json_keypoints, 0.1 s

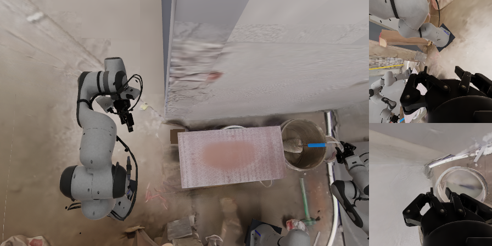R 667 -730 270, 71 6 -70, -69 -7 -72, 46. L 331 504 428, -68 -37 -63, 34 60 -72, 89. Camera 213 334 1624, 19 -7 -98, 31 -94 13
{"right": {"points": [581.0, -737.0, 353.4, 689.6, -727.5, 293.4, 644.0, -731.8, 246.3]}, "left": {"points": [413.2, 548.1, 503.2, 349.7, 536.3, 388.4, 312.5, 471.1, 467.1]}}

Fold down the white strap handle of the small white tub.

{"right": {"points": [607.2, -723.2, 345.5, 706.5, -714.9, 272.0, 659.5, -718.8, 233.4]}, "left": {"points": [413.2, 548.1, 503.3, 349.7, 536.4, 388.5, 312.5, 471.2, 467.2]}}
